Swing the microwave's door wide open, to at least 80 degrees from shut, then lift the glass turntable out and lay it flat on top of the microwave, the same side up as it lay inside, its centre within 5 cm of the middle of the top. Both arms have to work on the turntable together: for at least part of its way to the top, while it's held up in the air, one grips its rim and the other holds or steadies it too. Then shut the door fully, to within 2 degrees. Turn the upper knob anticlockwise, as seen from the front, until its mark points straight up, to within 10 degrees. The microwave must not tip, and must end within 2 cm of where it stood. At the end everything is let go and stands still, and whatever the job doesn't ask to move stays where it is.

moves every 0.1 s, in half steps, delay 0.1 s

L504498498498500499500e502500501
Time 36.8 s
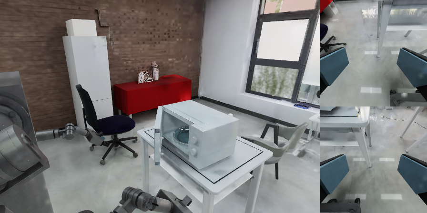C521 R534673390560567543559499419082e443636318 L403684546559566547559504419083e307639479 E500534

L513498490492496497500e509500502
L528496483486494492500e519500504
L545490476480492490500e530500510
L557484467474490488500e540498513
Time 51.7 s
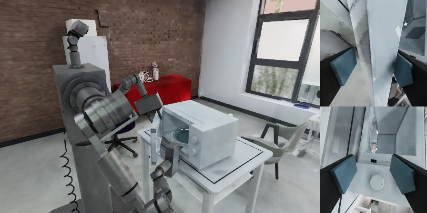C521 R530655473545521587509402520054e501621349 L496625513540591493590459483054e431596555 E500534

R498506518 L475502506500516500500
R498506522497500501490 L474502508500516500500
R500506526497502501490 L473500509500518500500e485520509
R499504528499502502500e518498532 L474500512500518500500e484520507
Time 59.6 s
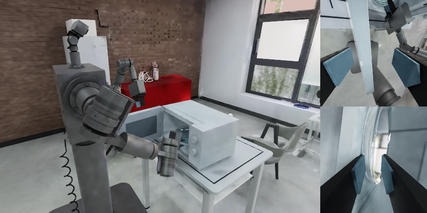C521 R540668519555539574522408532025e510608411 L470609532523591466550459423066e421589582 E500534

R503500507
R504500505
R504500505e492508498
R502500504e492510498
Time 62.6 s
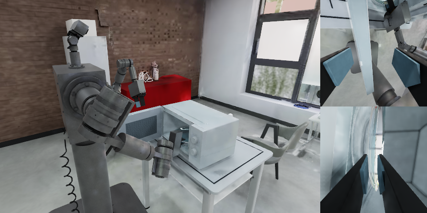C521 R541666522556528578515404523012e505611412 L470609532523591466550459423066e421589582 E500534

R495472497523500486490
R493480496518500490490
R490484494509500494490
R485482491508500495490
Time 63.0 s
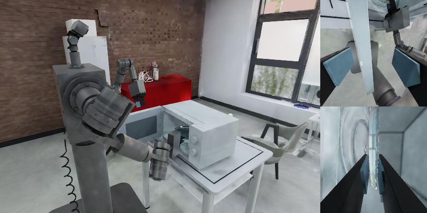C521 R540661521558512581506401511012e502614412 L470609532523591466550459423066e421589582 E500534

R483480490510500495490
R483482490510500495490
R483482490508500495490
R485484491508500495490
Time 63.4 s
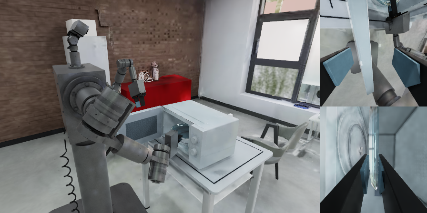C521 R536657519558505581501400505012e502615410 L470609532523591466550459423066e421589582 E500534

R483486490507500497490
R480488488
R478488486503500499490
R478488486
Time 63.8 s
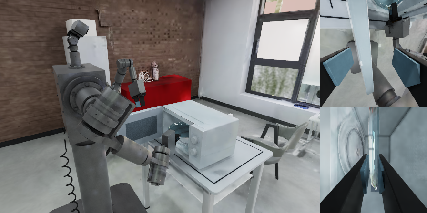C521 R532654516558500581499400501012e503616408 L470609532523591466550459423066e421589582 E500534

R480490488503500499490 Le498492508
R482492487 Le497492510
R480494488
R478494486
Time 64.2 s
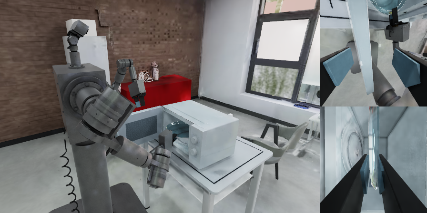C521 R527652513558499581498400500012e503617406 L470609532523591466550459423066e421589583 E500534

R479492485
R479494485
R479494485
R476494485
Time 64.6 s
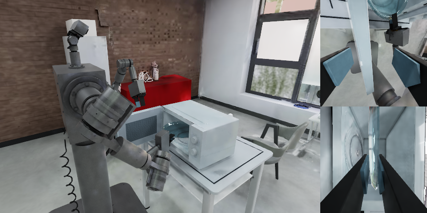C521 R522651510558499581498400500012e503618403 L470609532523591466550459423066e421589583 E500534

R478494486e490512485
R478492486
R479494485
R479494485
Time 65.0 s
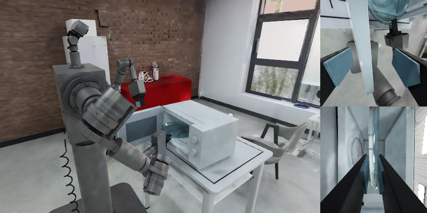C521 R517649507558499581498400500012e502620400 L470609532523591466550459423066e421588584 E500534

R479494485
R478494486
R478492486
R478492486
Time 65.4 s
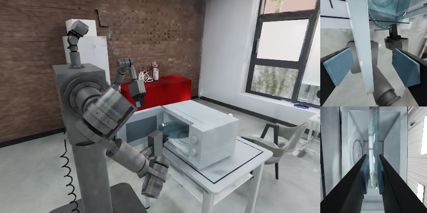C521 R512648504558499581498400500012e501622398 L470609532523591466550459423066e421588584 E500534

R479494485
R479494485
R479492485
R480492483503500499490
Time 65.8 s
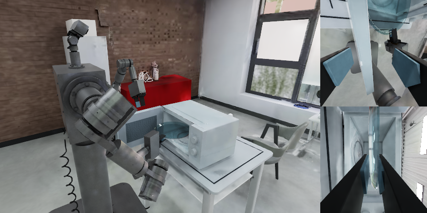C521 R507647501558499581498400500012e500623396 L470609532523591466550459423066e421588584 E500534

R478492482
R479494485
R479492485
R480492483
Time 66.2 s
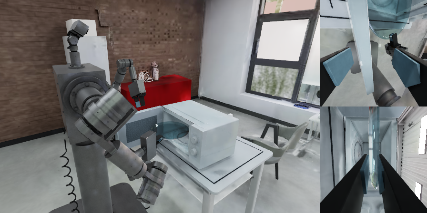C521 R503645497558498581497400499012e499625394 L470609532523591466550459423066e421588584 E500534

R480494483
R480494483
R480492483
R480492483503500499490e499500506
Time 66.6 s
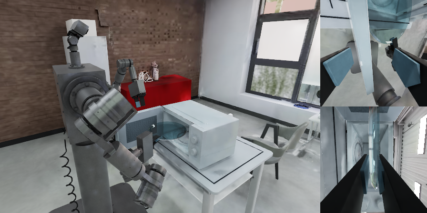C521 R498644494558498581497400499012e498626392 L470609532523591466550459423066e421588584 E500534

R480492483e501498510 Le498492508
R479490485 Le498492508
R479490485
R480492483
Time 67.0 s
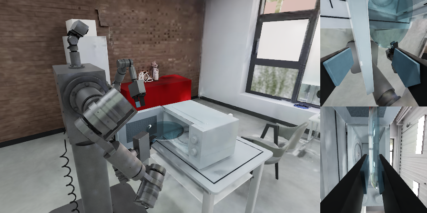C521 R494642490558497581497400499012e497626392 L470609532523591466550460423066e421588584 E500534

R480492483
R480492483502500501490e498500508
R480492483e499498513
R479490485503500499490
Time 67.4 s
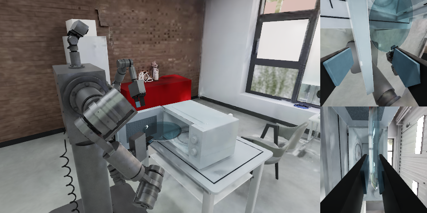C521 R489641486558497581497400498012e496627391 L470609532523591466550459423066e421588584 E500534

R482490484
R480492483
R482492484
R487488487503500499490e505494519 L507496504495500497500
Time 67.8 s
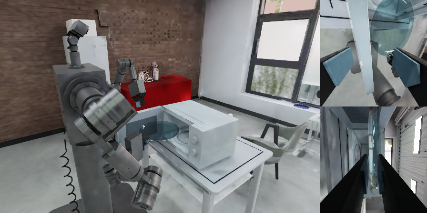C521 R485639482558496581496400498012e495628392 L470609532523591466550459423066e420588585 E500534

R490484489e508490526 L513492510493498493500
R493478496504498498490 L514490516489494491494
R499476495505500499490 L517490515486494489494
R501474494505500499490 L517488518486494489500
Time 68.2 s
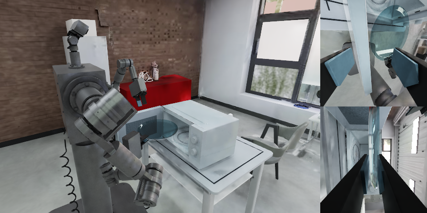C521 R483635480558493581495400496012e496626394 L473607534529588461550452428062e418589587 E500534

R503474495504500498490e516484524 L517488518486494492494
R505472496504500498490e518480532 L517488518487494490494
R500470500505498496490 L517488518486494489500
R504472498504500498490 L517488518486494489500
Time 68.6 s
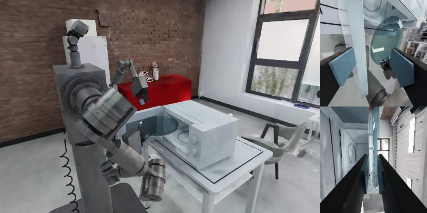C521 R484629479558490581493401493012e498624398 L477604538537580453548440436057e413593589 E500534

R505472496505500499490 L518488516486494489494
R504472498505500499490e515478533 L518488513486494489494
R505472499504500498490e517474541 L517488515486492489500
R503472502 L516492508485490486495
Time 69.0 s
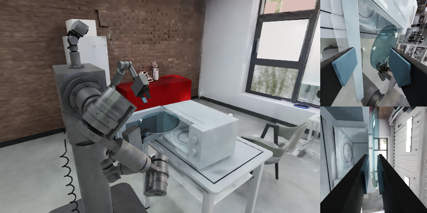C521 R485623478558487580491401490011e501621401 L481601541547571447545430445052e409598590 E500534

R509476501503500499490 L516494500484488483495
R512478503 L516496493483484482492e467548485
R516480505e520468533 L516496489482482480493e464558474
R517482506e523462540 L512500484485482479492
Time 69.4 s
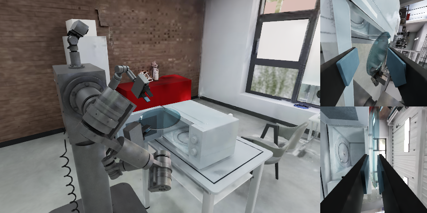C521 R487619479558485580490401489011e504618404 L486599542561557445540418459045e403607587 E500534

R517480510 L516500482482484480494
R511490505 L506502487488490488500
R513492506e497442501 L504504493493492493500e416456542
R510488503e493434503 L499496495497490493500e408422570
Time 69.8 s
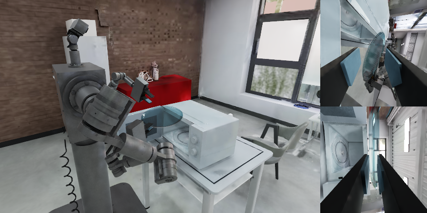C521 R490617480558485580490401489011e507611408 L489599538573542446532409473040e394615582 E500534

R512486507500500500490e494438494 L495504497499490495500e423434535
R520486510498500503490e505450491 L500504496496488491500e444462511
R524482510e515460495 L503500490493488489500e463494492
R524482510 L506498487488488488500
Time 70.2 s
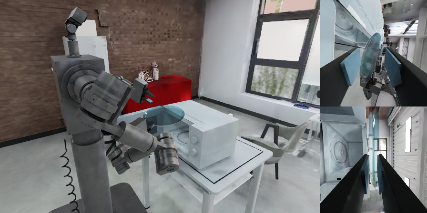C521 R493615482558487581491401490011e507601409 L490599538580534451527406478039e379602595 E500534

R523484512499500502490 L506500490490490489500
R513490506 L502502492494496494500
R515490507 L501500494497498498500
R522488511499500502490 L503498495498498499500
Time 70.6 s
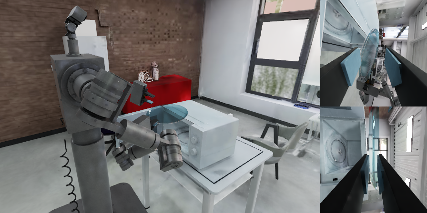C521 R497613484558488581492401491011e511597408 L491599536585526454522404486039e375606591 E500534

R524484510 L504498493498498496500
R524484510499500502490 L504498493
R524486510 L504498493497496498500
R524486510499500502490 L506498494
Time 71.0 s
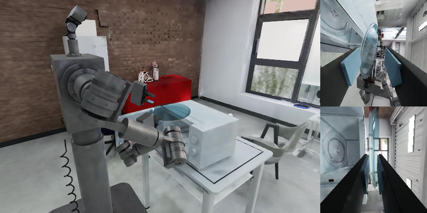C521 R502610486558490581493401493011e514594408 L491598535586524455520403487039e376608589 E500534

R523486512 L504498493498498496500e500502496
R523484512499500502490e515494479 L505498496e498502496
R515490507e507502476 L502500497
R515488502501502503490 L502498497
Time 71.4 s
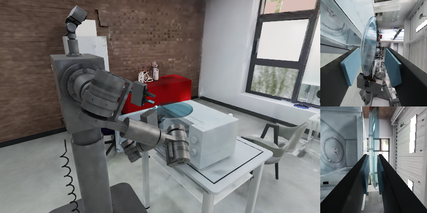C521 R506608489558492581494400494011e518591406 L492598534587521456518402489039e376610586 E500534

R515486507 L503498495
R516482508499500502490 L503498495
R515486507 L502498497
R515486507499500502490e508500484 L502498497
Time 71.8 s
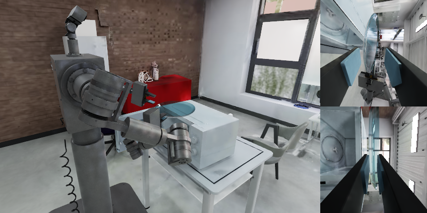C521 R509606490558494581495400496011e520589404 L493598533587521456518402489039e376611585 E500534

R510490503e504506482
R509490501 L503498499
R507488504499502502490 L503498499
R507486504 L502498497
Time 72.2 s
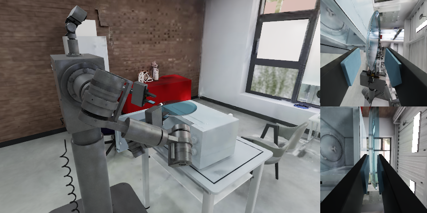C521 R512604491558495581496400497011e521588402 L493598533587521456518402489039e377611585 E500534

R507488504 L502498497
R507488504499500502490 Le500494507
R505490503e503502488 Le499492509
R505490503e502506485 L501498498
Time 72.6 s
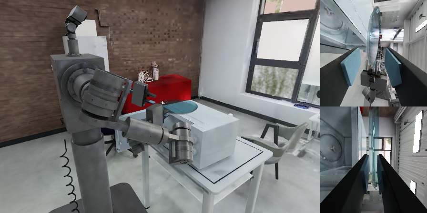C521 R513602492558497581497400498011e522587402 L494598532587521456518402490039e378611585 E500534

R506492501
R503492502
R503492502
R503492502499500502490 L501498498
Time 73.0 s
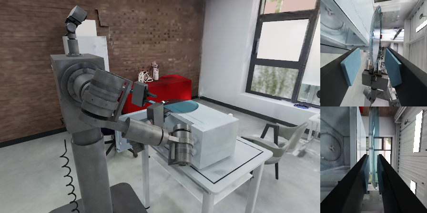C521 R514601492559497581497400498011e522588401 L494598532587521456518402489039e378610585 E500534

R503492502
R502494501
R502494501 L501500498
R503492502
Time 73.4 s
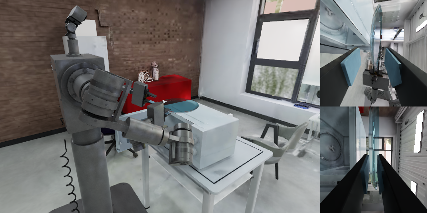C521 R514600493559498581497400499011e522587401 L494598532587521456518402489039e378610585 E500534

R503492502
R503494502e502502489
R503494502e502502489 L501498498
R504494500501500503490
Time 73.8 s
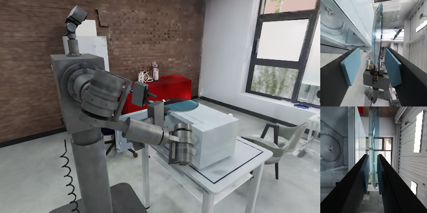C521 R514599493558498581497400499011e523587400 L494598532587521456518402489039e378611585 E500534

R504494500
R502494501 L501500498
R500494500
R500496500
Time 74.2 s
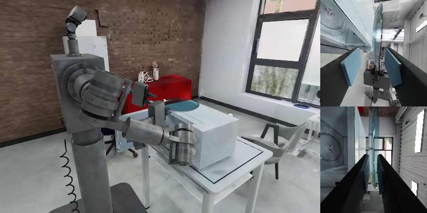C521 R515599493559499581498400500011e523586400 L494598531587521456518402489039e378611585 E500534

hold
hold
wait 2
L511498497498500499492
L519500493500500500492
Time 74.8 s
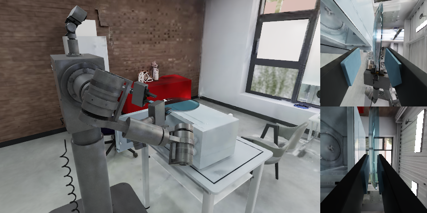C521 R515599493559498581498400499011e523586400 L495598531587521456518402489037e379611585 E500534

L522500490
L520498491
L516498493
L516500493
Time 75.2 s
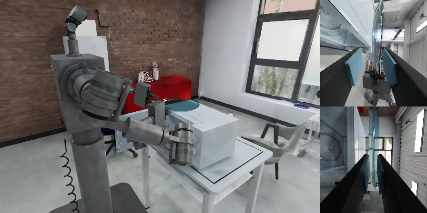C521 R515599493559498581498400499011e523586400 L499598530587521456519402489033e382611583 E500534

L513500494
L510498495
L512498496
L512498496
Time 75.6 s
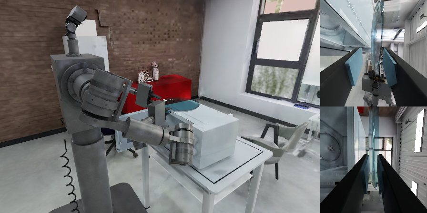C521 R515599493559498581498400499011e523586400 L502599528587521456519402489033e385611582 E500534

L509500496e507506485
L508500495e504506486
L507498497
L507498497
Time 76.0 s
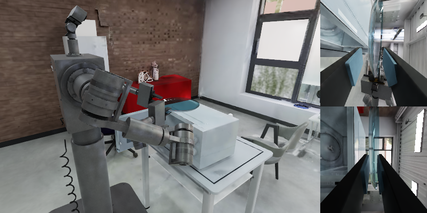C521 R515599493559498581498400499011e523586400 L504598528587521456518402489033e387611580 E500534

L507498497
L505498499
L505500499
L504498498
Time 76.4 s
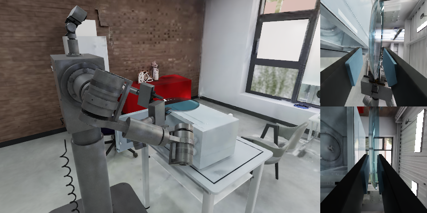C521 R515599493559498581498400499011e523586400 L505599527587521456518402489033e388611579 E500534

hold
L503498499
L505500499
L504500498e503506488
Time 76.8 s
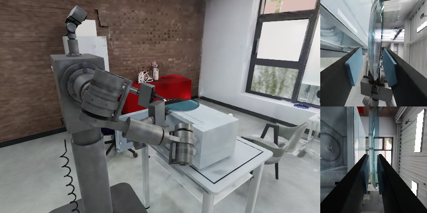C521 R515599493559498581498400499011e523586400 L506599527587521456518402489033e389611579 E500534

L504498498e501506487
L505496499
L505498499
L505500499
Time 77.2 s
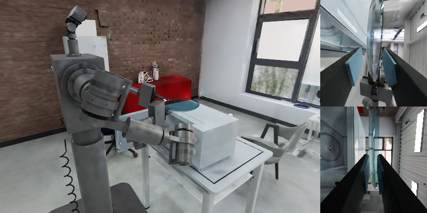C521 R515599493559498581498400499011e523586400 L506599526587521456519402489033e389612577 E500534

L504500498
hold
hold
hold
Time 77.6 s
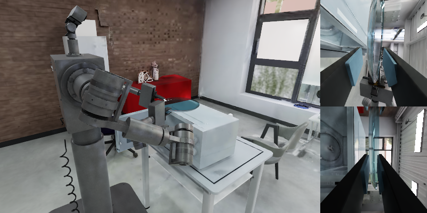C521 R515599493559498581498400499011e523586400 L507599526587521456519402489033e390612576 E500534

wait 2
L502498501500498500468
L502498501500498500468
L501500498498500499484
L500500500500500500490
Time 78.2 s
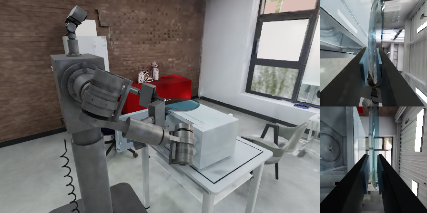C521 R515599493559498581499400499011e523586400 L507599526588521457518402489011e390612576 E500534

L500498500500500500490
L500498500500500500490
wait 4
R511498505 L511500505
R522498511 L522498511
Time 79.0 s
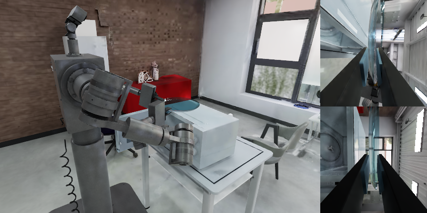C521 R516599493559498581499400499011e523586400 L508599526588521457519402489011e390612576 E500534

R528498512 L525498513
R526498511 L525498513
R526498511 L525498513
R526498511e503500483 L525496513
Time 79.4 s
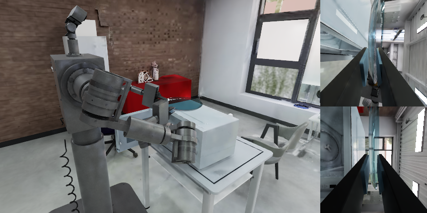C521 R521599496559498581499400499011e525584399 L513599529588521457519402489011e394609578 E500534

R526498511e503504480 L525498513
R526500511 L525498513
R515498507 L515498507e510496495
R515498507 L515496507e510496495
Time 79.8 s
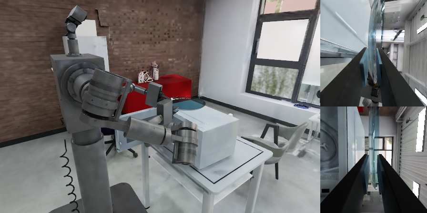C521 R526599498559498581499400499011e526583396 L518599531587522457519402489011e397605580 E500534

R522498511 L523498509
R526496511e501504487 L525498513
R526498511e500508484 L523496512
R527500509 L526498511
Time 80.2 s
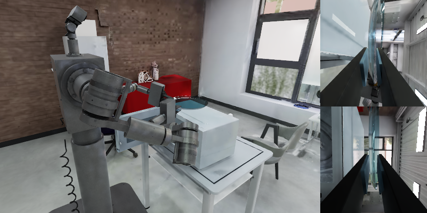C521 R530599501559498581498400499011e527583395 L522599534588521457519402490011e400603581 E500534

R526498511 L525498513
R525498513 L523496512
R526498511e499506490 L525498513
R515498507e496512488 L515498507
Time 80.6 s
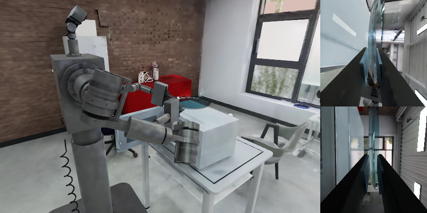C521 R536599503558498581498400499011e527582395 L528599537588521457519402490011e404599582 E500534

R516500505 L515498507e511496493
R523500509 L522498511e516488493
R526498511 L525496513
R525496513e497506493 L525498513
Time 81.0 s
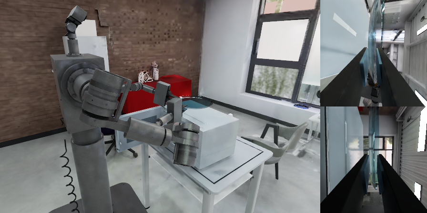C521 R540599505558498581499400499011e527583394 L532599538587522457519402489011e407596582 E500534

R526496511e495510492 L526496511
R526500511 L526496511
R526500511 L526496511
R526498511 L525496513e520484491
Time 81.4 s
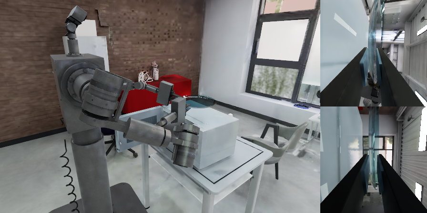C521 R545599508559499581499400499011e527584393 L537599541588522457519402489011e411591584 E500534

R515496507e494510494 L515496507e511500486
R507496504e492518490 L507496500498500499514
R508502502 L508498502
R506500501 L502498504500500500513
